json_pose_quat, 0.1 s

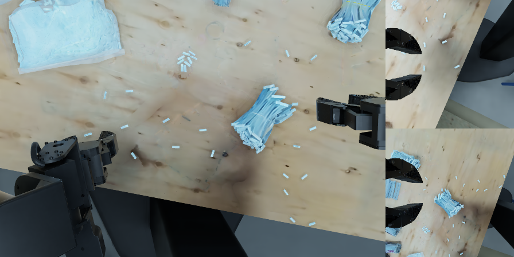R 196 -138 214, 0 6 -100, -7 100 6, 44. L 110 228 61, 3 -11 -99, -18 98 -11, 44. Camera 297 199 850, -20 -18 -96, 3 -98 18
{"right": {"position": [0.196, -0.138, 0.214], "rotation": [0.001, 0.035, -0.999, -0.032], "gripper": 0.044}, "left": {"position": [0.110, 0.228, 0.061], "rotation": [0.009, -0.090, 0.994, -0.056], "gripper": 0.044}}

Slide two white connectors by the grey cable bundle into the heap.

{"right": {"position": [0.181, -0.140, 0.214], "rotation": [0.003, 0.118, -0.992, -0.036], "gripper": 0.043}, "left": {"position": [0.109, 0.229, 0.060], "rotation": [0.008, -0.090, 0.994, -0.054], "gripper": 0.043}}
